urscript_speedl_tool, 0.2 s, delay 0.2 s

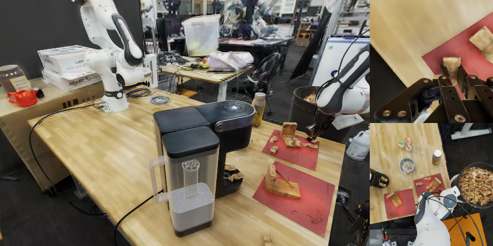R 603 524 735, -3 99 14, -94 2 -35, 17. Camera 542, -1 50 87, 100 2 0

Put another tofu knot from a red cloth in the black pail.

speedl(in_tool([-0.001, 0.000, -0.055, 0.01, -0.01, 0.02]), a=5)
rq_move(254)
